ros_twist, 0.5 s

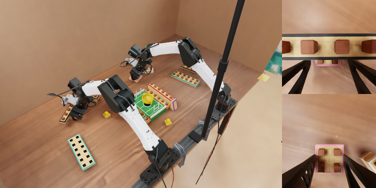R 541 -86 42, 35 10 -93, 26 -97 0, 63. L 535 354 26, 35 25 -90, 58 -81 1, 90. Camera -251 601 912, 52 -48 -70, -68 -73 0

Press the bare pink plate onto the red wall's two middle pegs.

right_twist: {linear: {x: -0.227, y: 0.036, z: 0.106}, angular: {x: -0.02, y: 0.02, z: -0.24}}
right_gripper: {position: 0.050}
left_twist: {linear: {x: 0.000, y: 0.000, z: 0.001}, angular: {x: 0.00, y: 0.00, z: 0.00}}
left_gripper: {position: 0.091}
